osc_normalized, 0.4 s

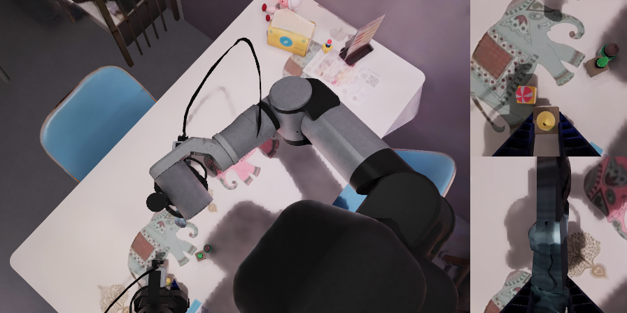R 389 -60 115, 26 -12 -96, -77 -63 -12, 29. L 268 141 76, 35 -43 -84, -78 -62 0, 23. Camera 148 23 1115, 18 -22 -96, -78 -63 0

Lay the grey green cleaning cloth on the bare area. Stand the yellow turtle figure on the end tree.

[0.338, -0.009, 0.000, 0.077, -0.183, -0.238, 1.00, 0.189, 0.252, -0.051, -0.003, 0.005, 0.227, 1.00]
